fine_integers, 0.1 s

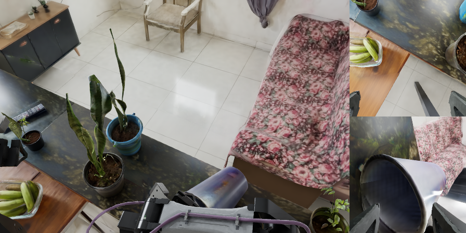R 203 -14 158, 68 -34 -65, 44 -51 74, 50. L 277 479 296, 46 -3 -89, 1 -100 4, 90. Camera -111 -2 894, 66 3 -75, 2 -100 -2
20323,-1439,15779,21713,9732,6948,5032,27687,47903,29579,30206,342,7353,8960

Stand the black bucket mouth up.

20622,-1777,15763,19103,10964,6602,5012,27687,47901,29580,30205,342,7354,8960
